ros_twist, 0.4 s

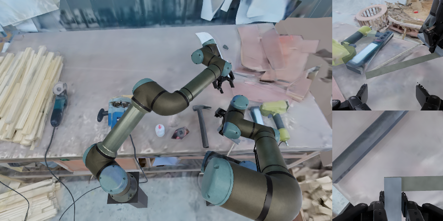R 278 -281 68, 0 0 -100, 72 -69 0, 28. L 529 -331 149, -64 -39 -66, -50 87 -3, 80. Camera -188 49 1080, 53 1 -85, -3 -100 -3

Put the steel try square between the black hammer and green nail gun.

right_twist: {linear: {x: 0.001, y: 0.000, z: -0.044}, angular: {x: 0.00, y: 0.00, z: 0.00}}
right_gripper: {position: 0.000}
left_twist: {linear: {x: 0.000, y: 0.000, z: 0.000}, angular: {x: 0.00, y: 0.00, z: 0.00}}
left_gripper: {position: 0.080}
